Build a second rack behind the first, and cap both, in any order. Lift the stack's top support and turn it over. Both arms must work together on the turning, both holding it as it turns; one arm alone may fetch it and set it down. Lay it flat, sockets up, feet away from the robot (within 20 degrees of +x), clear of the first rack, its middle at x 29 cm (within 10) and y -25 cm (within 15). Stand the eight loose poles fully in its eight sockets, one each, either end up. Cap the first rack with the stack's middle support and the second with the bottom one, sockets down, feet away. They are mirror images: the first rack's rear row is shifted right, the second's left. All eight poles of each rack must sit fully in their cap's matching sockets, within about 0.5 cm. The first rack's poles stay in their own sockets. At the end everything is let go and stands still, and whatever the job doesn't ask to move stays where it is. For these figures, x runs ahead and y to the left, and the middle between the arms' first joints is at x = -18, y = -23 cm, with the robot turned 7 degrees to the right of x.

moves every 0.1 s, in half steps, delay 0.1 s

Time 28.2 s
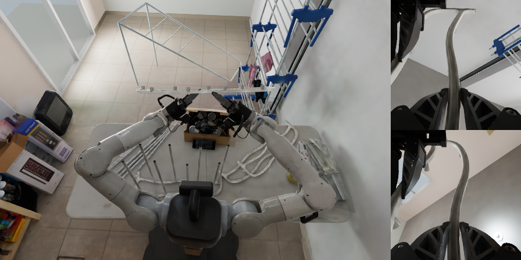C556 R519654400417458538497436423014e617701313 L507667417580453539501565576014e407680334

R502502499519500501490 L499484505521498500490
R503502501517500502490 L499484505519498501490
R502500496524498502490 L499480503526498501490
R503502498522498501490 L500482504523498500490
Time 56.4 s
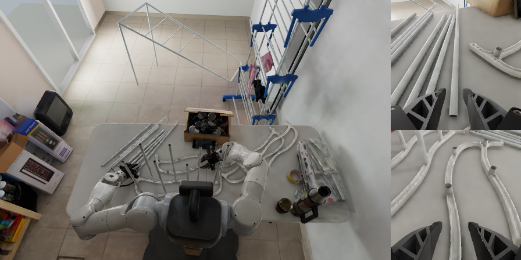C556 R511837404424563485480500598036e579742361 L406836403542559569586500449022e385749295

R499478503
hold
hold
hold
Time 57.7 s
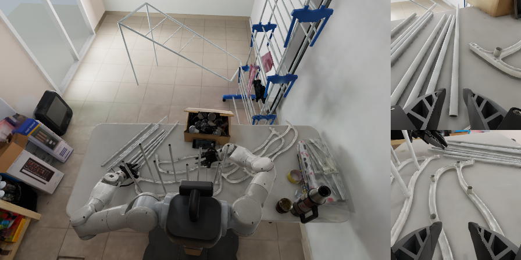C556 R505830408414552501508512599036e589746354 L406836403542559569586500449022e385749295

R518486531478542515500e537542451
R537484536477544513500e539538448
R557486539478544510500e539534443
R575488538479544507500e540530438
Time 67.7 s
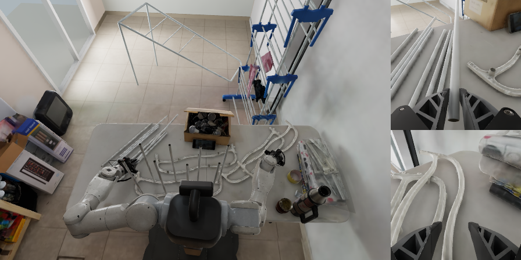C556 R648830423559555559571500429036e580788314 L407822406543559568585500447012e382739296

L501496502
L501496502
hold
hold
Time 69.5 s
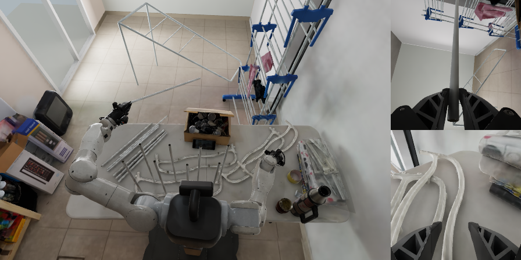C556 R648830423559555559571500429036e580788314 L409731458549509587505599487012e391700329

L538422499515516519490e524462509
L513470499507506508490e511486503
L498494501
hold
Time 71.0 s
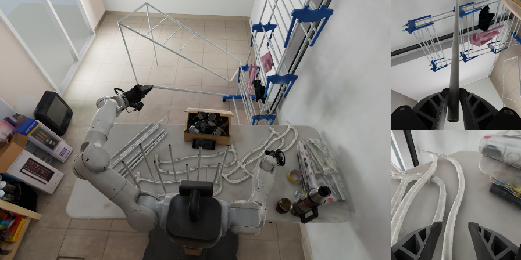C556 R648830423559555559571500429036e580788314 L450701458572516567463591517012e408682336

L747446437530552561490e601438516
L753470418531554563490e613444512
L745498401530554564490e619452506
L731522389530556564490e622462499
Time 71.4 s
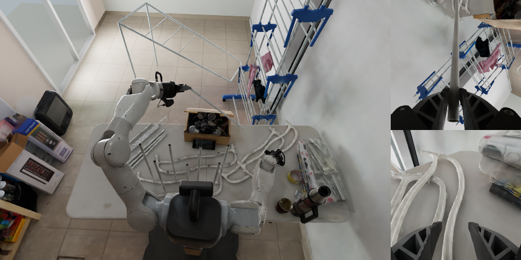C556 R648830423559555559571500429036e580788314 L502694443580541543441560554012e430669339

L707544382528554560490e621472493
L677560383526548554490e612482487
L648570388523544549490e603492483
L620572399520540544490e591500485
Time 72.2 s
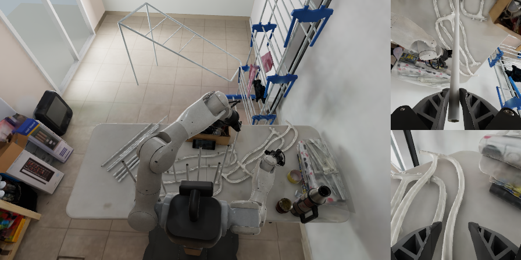C556 R648830423559555559571500429036e580788314 L560718404556581519466501594012e468665336

hold
hold
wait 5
L504502507
L507502512
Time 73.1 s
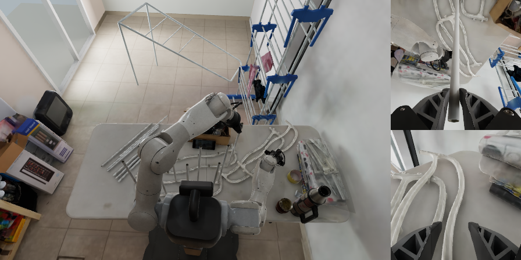C556 R648830423559555559571500429036e580788314 L561718403555581519467500594012e469665335

L504506511
L502506512
L502506512
L504504511
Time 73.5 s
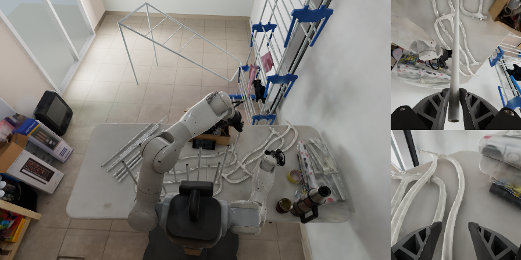C556 R648830423559555559571500429036e580788314 L562718405555581519467500595012e471666337

L503504510
L503504510
L501506511
L501506511
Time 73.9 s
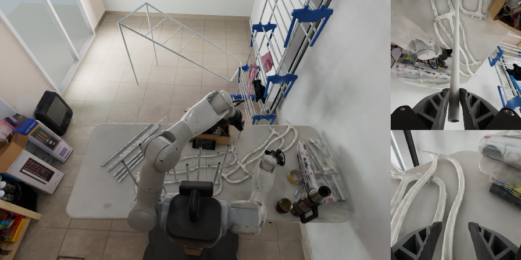C556 R648830423559555559571500429036e580788314 L563718407555581519467500594012e472667338

L501506511
L502504508
L502504508
L502504508
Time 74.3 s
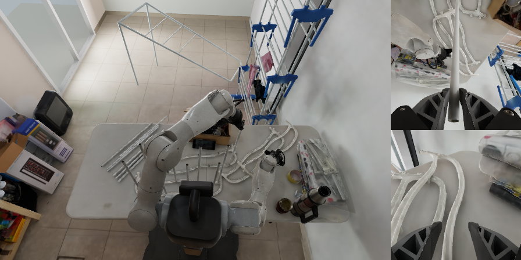C556 R648830423559555559571500429036e580788314 L564719408555581519467500594012e473669340

L501506511
L501506511
L500504509
L500504504
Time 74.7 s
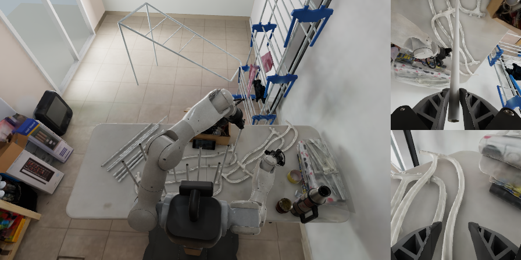C556 R648830423559555559571500429036e580788314 L564719410555581519467500594012e474670341

L499504503
L498504501
L498504501
L498504501
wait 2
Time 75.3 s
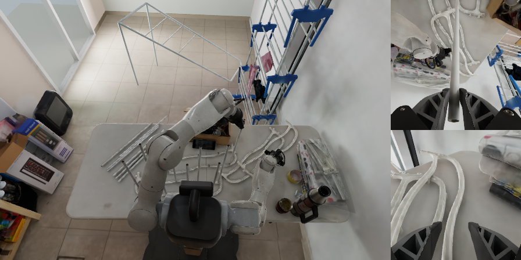C556 R648830423559555559571500429036e580788314 L564720410555581519467500594012e474670341

L500504500
L500506500
L500508500
L498508501
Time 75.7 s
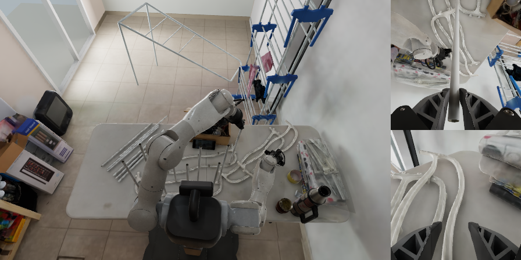C556 R648830423559555559571500429036e580788314 L564721410555581519467500594012e474670341

L498508501
L500508500
L500508500
L500508500
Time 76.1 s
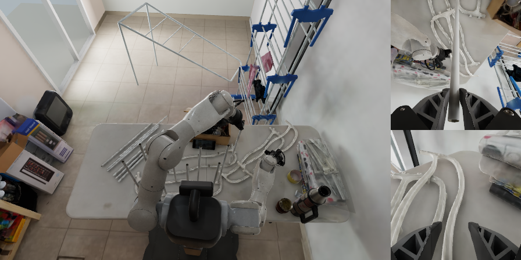C556 R648830423559555559571500429036e580788314 L564722410555581519467500594012e474670341

L500508500
L500508500
L498508501
L498508501
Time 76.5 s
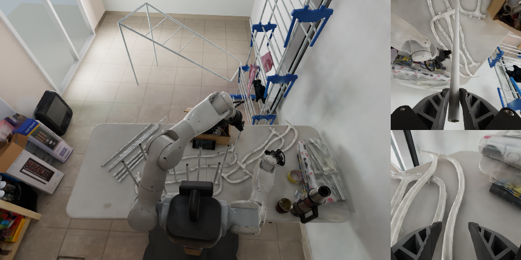C556 R648830423559555559571500429036e580788314 L564724410555581519467500594012e474670342

L500508500
L500508500
L499508498e489502509
L499508498e489502509
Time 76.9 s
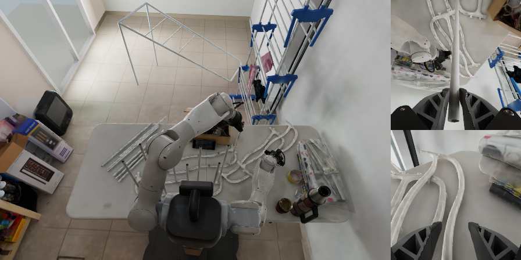C556 R648830423559555559571500429036e580788314 L564726410555581519467500594012e473670342

L499506498
L502506499
L500508500
L500506500
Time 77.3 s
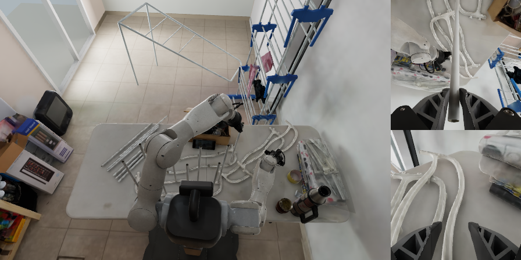C556 R648830423559555559571500429036e580788314 L564727410555581519467500594012e472671343

L499506498
L499510498
L500500500
L500500500
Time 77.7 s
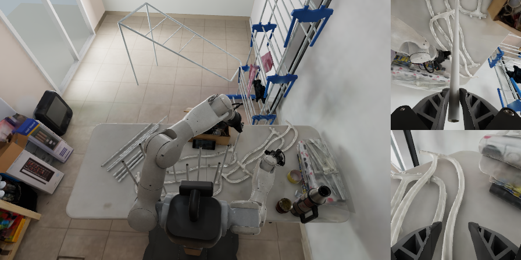C556 R648830423559555559571500429036e580788314 L564727410556581519467500594012e472671343

hold
hold
hold
L500502500502500499514
L500502500502500499511
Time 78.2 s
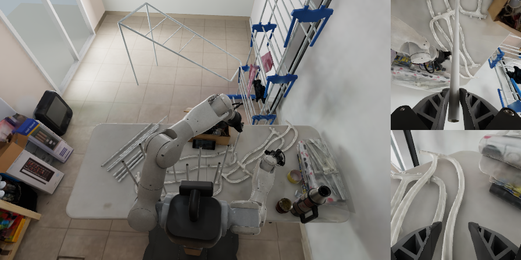C556 R648830423559555559571500429036e580788314 L564727410555581519467500594013e472671343

L499500498500500500508
L500494500
L500496500
hold
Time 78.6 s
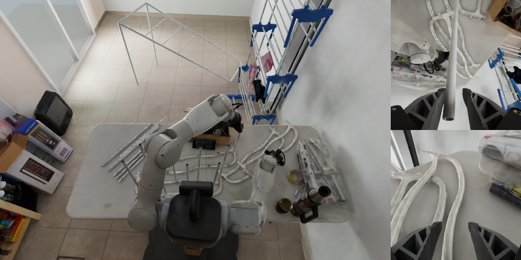C556 R648830423559555559571500429036e580788314 L564728410555581519467500594022e472671343

L500484500
L502468499
L497436499
L494416497
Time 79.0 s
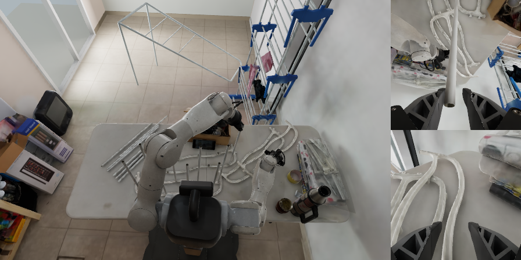C556 R648830423559555559571500429036e580788314 L564723410555581519467501594022e472670343

L497440502
L501482502
L502504499
hold
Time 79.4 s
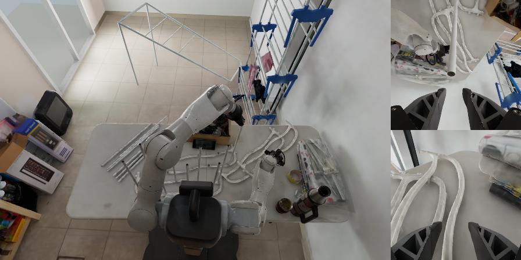C556 R648830423559555559571500429036e580788314 L563714410556581519467500594022e471669341

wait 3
L485502513499496498500e492498502
L439504551497482495500e468492504
L374510598495462491500e433488508
L312524626490446487500e405486508
L260552628483432482500e385490504
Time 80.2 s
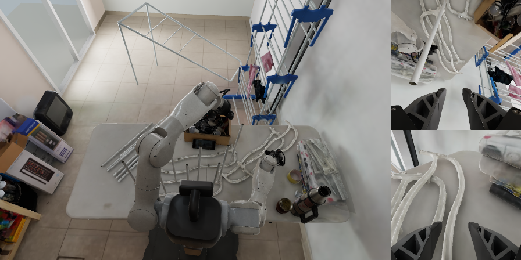C556 R648830423559555559571500429036e580788314 L545715424555578528450505586022e462668342

L217588609475420480500e370498498
L196628568467416478500e363510491
L201664517458414475500e364522483
L234688461453416474500e371532477
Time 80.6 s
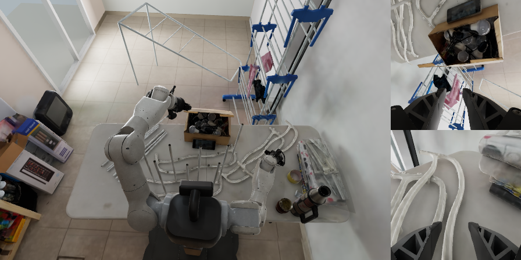C556 R648830423559555559571500429036e580788314 L485736445546577544413529540022e436669342

L286692415451424475500e387538472
L346674392452438477500e408538472
L405634398460454482500e433534479
L452578433475474489500e462522485
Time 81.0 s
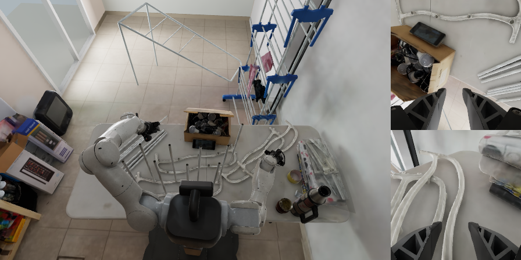C556 R648830423559555559571500429036e580788314 L443773429538585538414547479022e414676337

L487528473493490495500e484508493
L500502496
hold
hold
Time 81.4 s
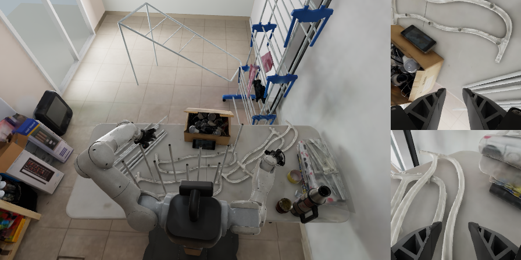C556 R648830423559555559571500429036e580788314 L440779423538586535418548470022e410678335

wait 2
L495502503499496498500e494506501
L481506511498488492500e481516499
L462512522497474483500e464532498
L438524524494460478500e449548492
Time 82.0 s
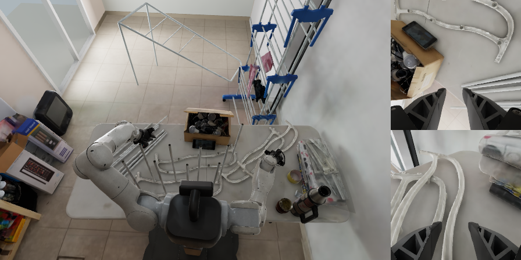C556 R648830423559555559571500429036e580788314 L437780424539584537423552463022e407681335

L418536522489450472500e438564485
L401550513485442465500e434578478
L387566496480434461500e433588467
L379582474474430455500e436598456
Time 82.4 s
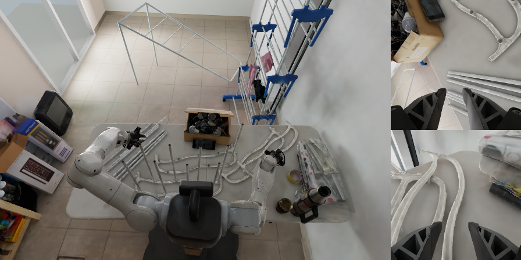C556 R648830423559555559571500429036e580788314 L419789427542579545457561433022e395695331

L378596452472430451500e443606445
L380606431470430448500e454606436
L394610411471430445500e466604429
L406608397472434447500e477598423
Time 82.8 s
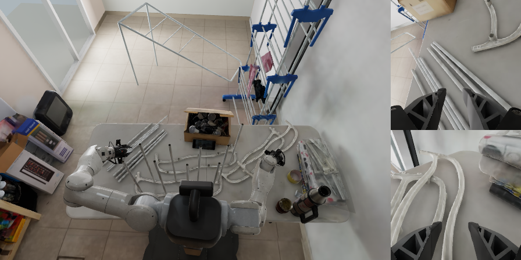C556 R648830423559555559571500429036e580788314 L395809415547572551521548415022e383717319

L424602387473440449500e490592423
L436588389479446452500e499580427
L450572397485452458500e506564434
L463558411487462466500e509552444
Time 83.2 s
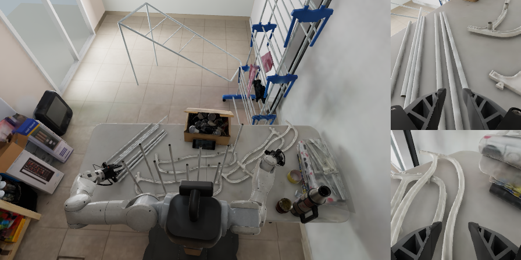C556 R648830423559555559571500429036e580788314 L381829392549563560568516428022e381735303

L473540433491472475500e510538457
L483522462497484486500e507520475
L491508484500494496500e502506492
L495500499
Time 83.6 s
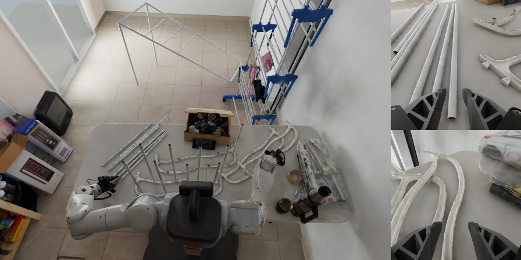C556 R648830423559555559571500429036e580788314 L377836380548559565580500440022e383742295

hold
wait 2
L500510504
L502522508
L503518505
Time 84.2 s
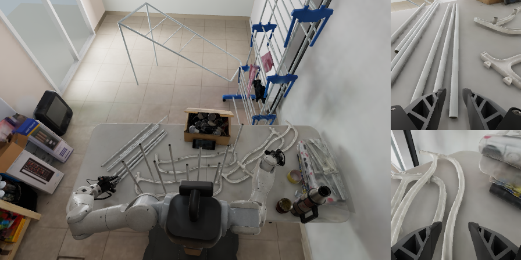C556 R648830423559555559571500429036e580788314 L377838381548559565580500441022e383744295

L501516506500502500500
L502522508
L499516505
L498514504
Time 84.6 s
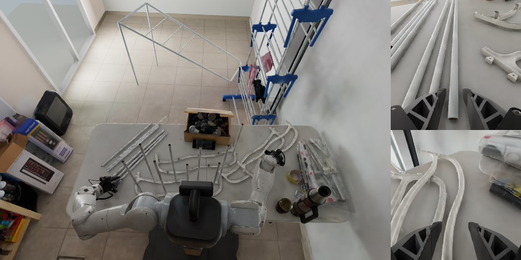C556 R648830423559555559571500429036e580788314 L378842382549558565580500440022e385749296

L498520501
L501522497
L497520499
L500514500
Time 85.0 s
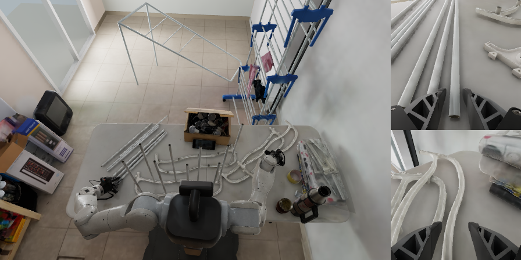C556 R648830423559555559571500429036e580788314 L378845382549559565580500440022e386753297

L500504500
L499500498498502501478
L499502498498502501478
L498502501500500500489
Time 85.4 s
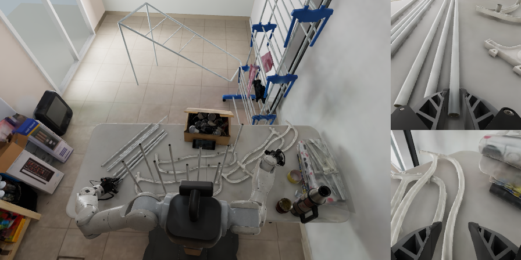C556 R648830423559555559571500429036e580788314 L378846382549559565580500440012e387755297

L499502498500500500489
L502502499500500500489
L502486499
L502470499
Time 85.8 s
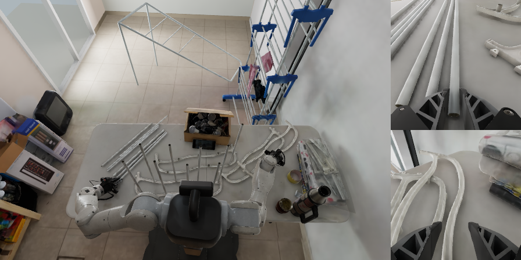C556 R648830423559555559571500429036e580788314 L377846382549559565580500440012e386753297

L499434503
L497416499
L507442500
L513444495
